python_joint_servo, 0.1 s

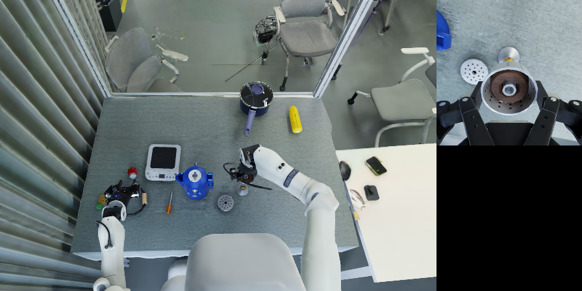R joints -71 -17 85 -64 6 30 78, 470 -125 155, 0 0 -100, 26 -97 0, 72. L joints -8 17 6 -74 -68 -9 -32, 490 374 74, 82 0 -57, 0 100 0, 56. Camera 45 15 1211, 48 -3 -88, -3 -100 1
right.servo_j([-1.242, -0.291, 1.488, -1.113, 0.102, 0.525, 1.354])
right.gripper.move(0.072)
left.servo_j([-0.141, 0.291, 0.098, -1.290, -1.187, -0.160, -0.565])
left.gripper.move(0.056)

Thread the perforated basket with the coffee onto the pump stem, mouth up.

right.servo_j([-1.228, -0.276, 1.492, -1.076, 0.100, 0.503, 1.347])
right.gripper.move(0.065)
